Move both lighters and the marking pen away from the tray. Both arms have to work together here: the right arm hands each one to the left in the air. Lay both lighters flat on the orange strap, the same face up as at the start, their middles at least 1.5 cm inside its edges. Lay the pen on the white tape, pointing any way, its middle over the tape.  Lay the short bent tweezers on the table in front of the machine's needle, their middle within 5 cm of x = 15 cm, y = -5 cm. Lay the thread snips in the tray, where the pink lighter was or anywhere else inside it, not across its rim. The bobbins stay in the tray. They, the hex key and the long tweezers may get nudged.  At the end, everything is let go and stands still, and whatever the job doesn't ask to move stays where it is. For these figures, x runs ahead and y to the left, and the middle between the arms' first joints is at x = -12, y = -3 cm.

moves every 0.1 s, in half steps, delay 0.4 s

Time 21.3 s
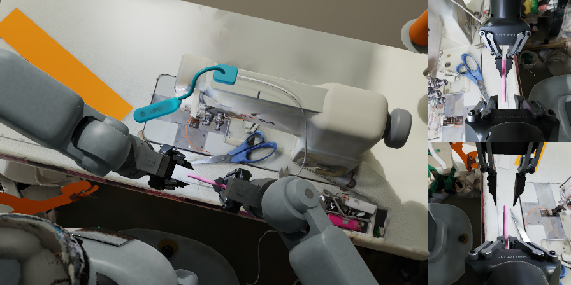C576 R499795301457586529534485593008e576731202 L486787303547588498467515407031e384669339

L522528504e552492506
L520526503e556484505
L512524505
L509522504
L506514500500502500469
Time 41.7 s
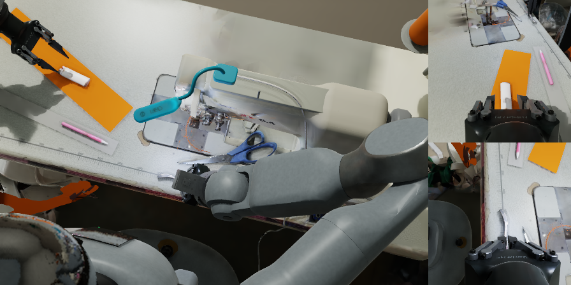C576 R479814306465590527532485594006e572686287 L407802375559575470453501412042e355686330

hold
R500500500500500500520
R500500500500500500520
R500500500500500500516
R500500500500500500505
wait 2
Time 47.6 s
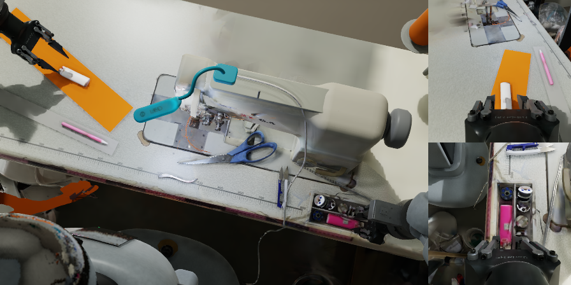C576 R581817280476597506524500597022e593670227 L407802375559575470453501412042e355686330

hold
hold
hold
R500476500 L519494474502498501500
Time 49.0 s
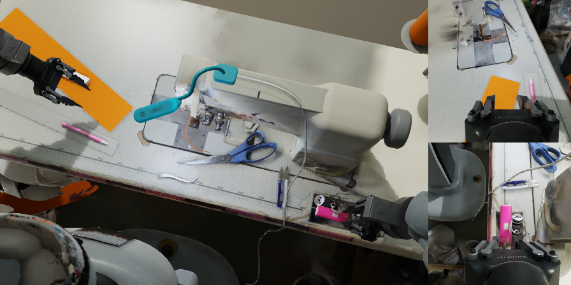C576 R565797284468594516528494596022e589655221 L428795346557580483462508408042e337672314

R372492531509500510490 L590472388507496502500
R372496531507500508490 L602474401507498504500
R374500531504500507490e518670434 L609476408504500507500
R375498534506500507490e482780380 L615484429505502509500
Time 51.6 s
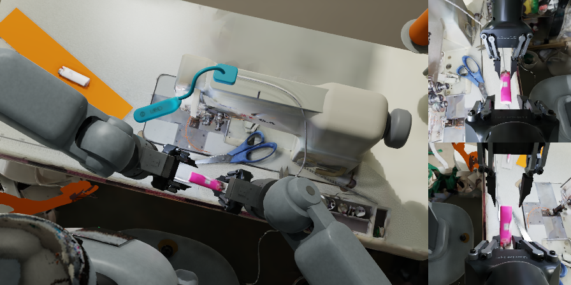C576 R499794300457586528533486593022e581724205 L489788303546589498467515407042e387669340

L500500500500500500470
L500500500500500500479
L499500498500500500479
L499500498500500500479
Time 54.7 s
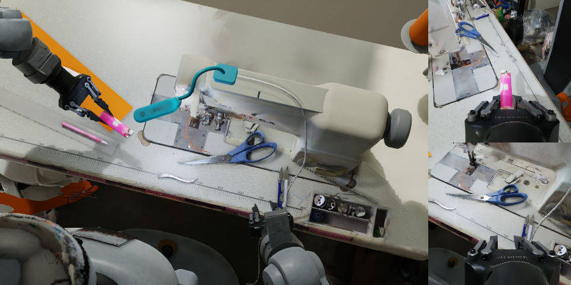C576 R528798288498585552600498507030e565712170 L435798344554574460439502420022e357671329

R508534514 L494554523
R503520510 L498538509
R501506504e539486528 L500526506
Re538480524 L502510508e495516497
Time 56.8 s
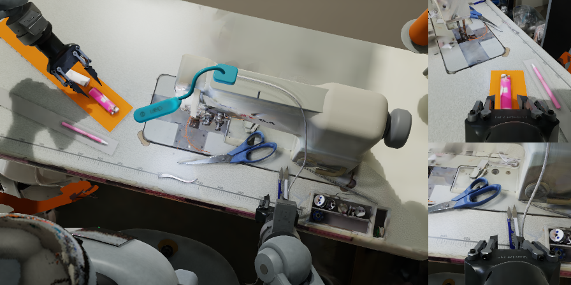C576 R536811295508585552599501483030e570721180 L425804360551573455433501425042e362687333

R501508498498498501470 L505492494
R500502500500500500482 L507498494
R502502499500500500484 L505498494
R500502500500500500484 L505498496
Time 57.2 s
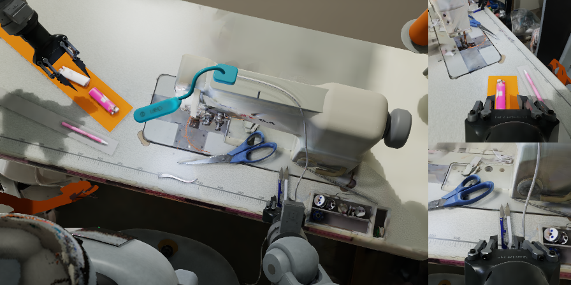C576 R539814294508585552599501483019e574717183 L421796361551573455433500425042e357683331

R500502500500500500484 L505498496
R501500498 L503498497
R499500498
hold
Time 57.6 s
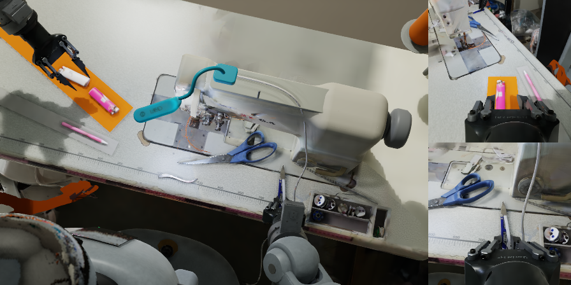C576 R539814294508585552599501484017e574717183 L421796360551573454433500426042e357683331

hold
hold
R500472500
R500442500
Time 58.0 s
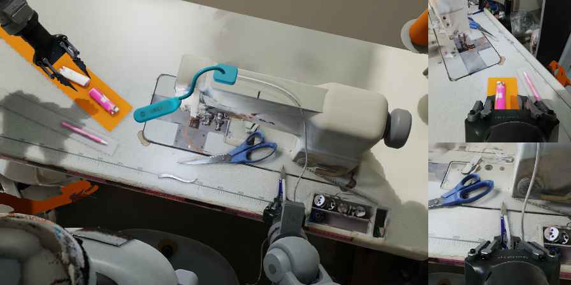C576 R539814294508585552599501483017e575715183 L422795360551572454433500426042e357682331

R500422500502490499490
R500424492502482499490e556370536
R502448487502460499490e532374511
R497470482499440498490
R514488471497436497490
R526490474499440498490
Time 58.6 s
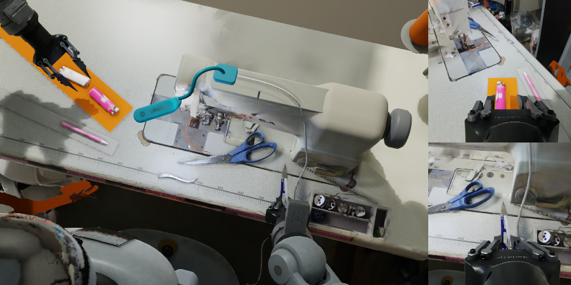C576 R540802293505585552599501488017e578704183 L422795360551572454433501426042e357682331

R531494476499442498490
R531494478501442498490
R544498479501440498490
R558502479499438498490
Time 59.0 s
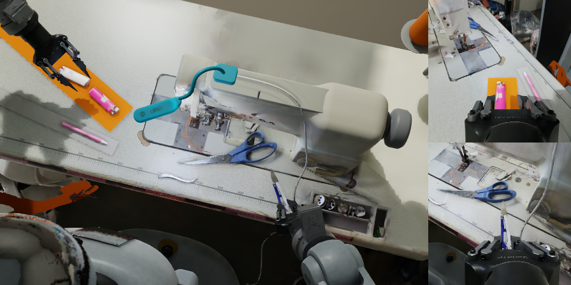C576 R538797289480585548594502535017e579690180 L422795360551572454433500426042e357682331

R586510481499438498490e524514539
R604514484501440498490e530516554
R614520490501446498490
R613524488499448496490
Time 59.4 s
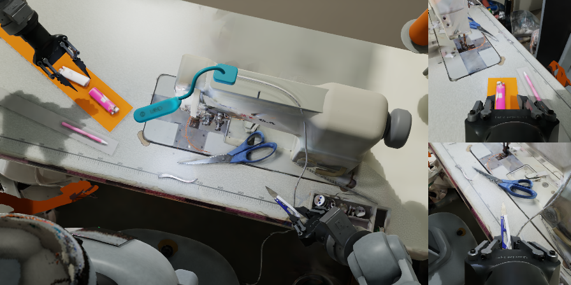C576 R545797284461585535568502573017e581686183 L422795360551572454433500426042e357682331

R616532491497472488490
R616542491495494483490
R586542489496500485490
R562540492496500487490
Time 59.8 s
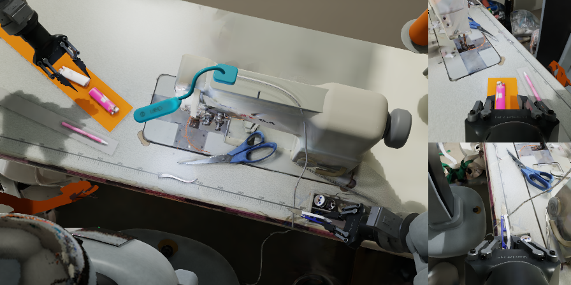C576 R564800280450585515531501595017e587687194 L422795360551572454433500426042e357682331

R530540495497500490490
R510544497495500491490
R493532496
R485518500500498500490
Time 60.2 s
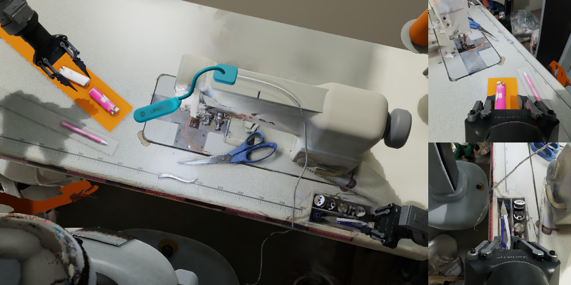C576 R583808279459591512528500596017e590686203 L422795360551572454433500426042e357682331

R488512501502498508490
R491510498504498513490
R503510497503500512490
R505512496501500512490
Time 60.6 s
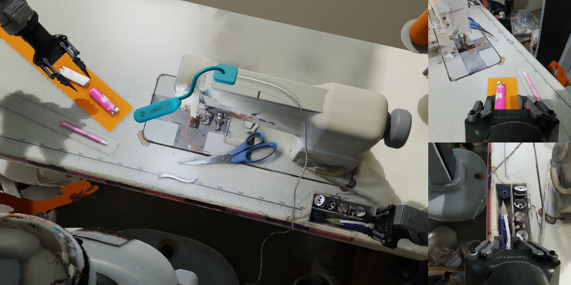C576 R584814279463592511529500596017e592686208 L422795360551572454433500426042e357682331

R502510499501498512490e508494543
R503510497503498512490
R506506498502500506490
R506504498
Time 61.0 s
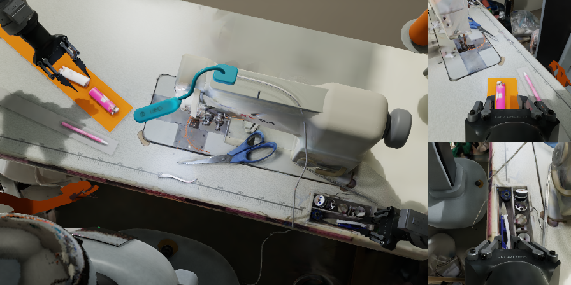C576 R582816279454588513529500596017e593686212 L422795360551572454433500426042e357682331

hold
hold
hold
R498500501500500500514
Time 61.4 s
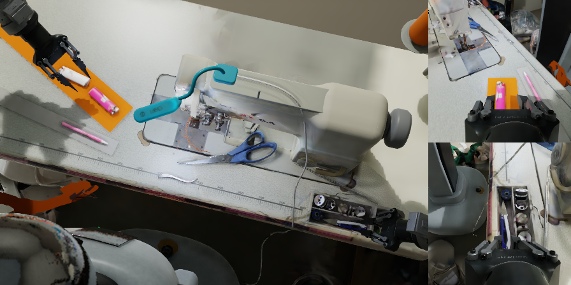C576 R583817279450586514528501596017e593685217 L422795360551572454433500426042e357682331

R498500501500500500507
R498500501500498500505
hold
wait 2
R501472498
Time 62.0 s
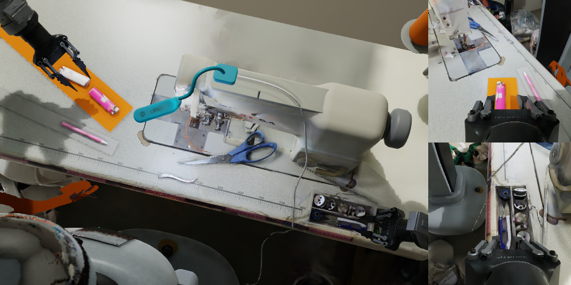C576 R583817279450586515529500596023e593685217 L422795360551572454433500426042e357682331

R503442497
R513422500
R520410511504504501500
R519426515506502500519
R515448516506502500519
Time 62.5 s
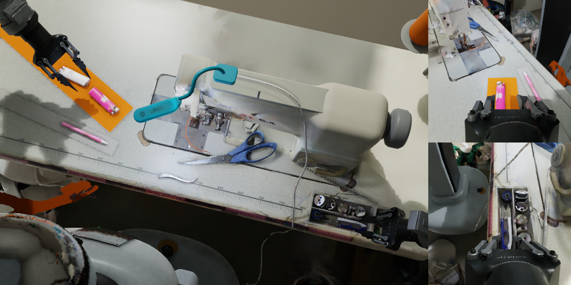C576 R583812277450586511527503596023e592686212 L422795360551572454433500426042e357682331

R508474512504502499513
R503488512
R502496506
R502496508
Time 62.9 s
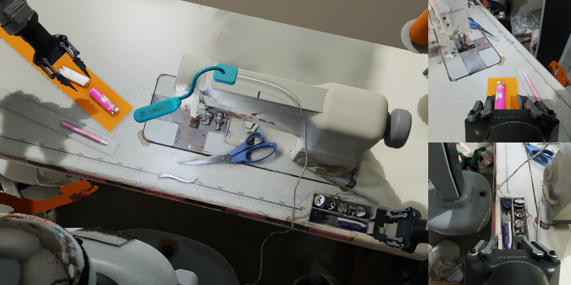C576 R586799276449585512527502596039e590687201 L422795360551572454433500426042e357682331

R504496507
R504496507
R502498506
hold
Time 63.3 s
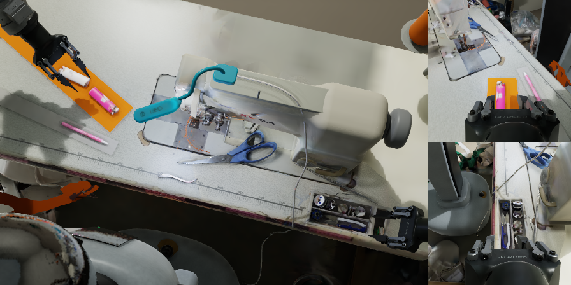C576 R586798277450585513528501596041e589688199 L422795360551572454433500426042e357682331

hold
hold
hold
hold
hold
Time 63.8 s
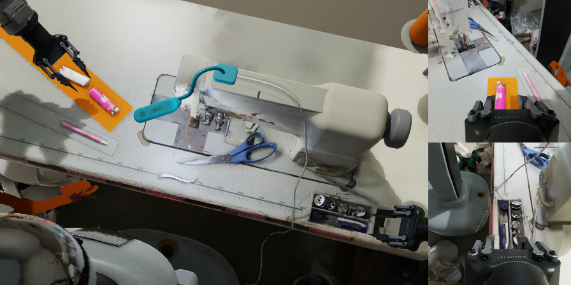C576 R586797278450585514528501596041e589688199 L422795360551572454433500426042e357682331

hold
hold
hold
hold
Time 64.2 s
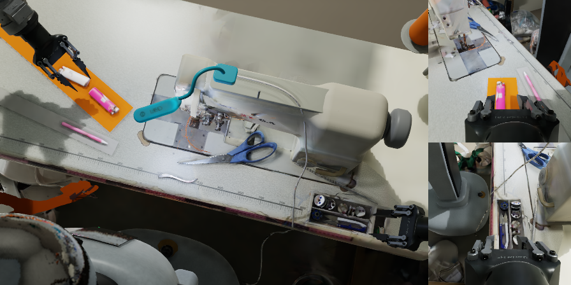C576 R586797278450586514528501596041e589688199 L422795360551572454433500426042e357682331

hold
hold
hold
hold
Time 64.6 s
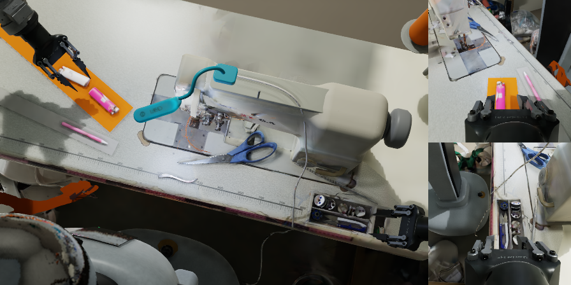C576 R586797278450585514528501596041e589688199 L422795360551572454433500426042e357682331

done
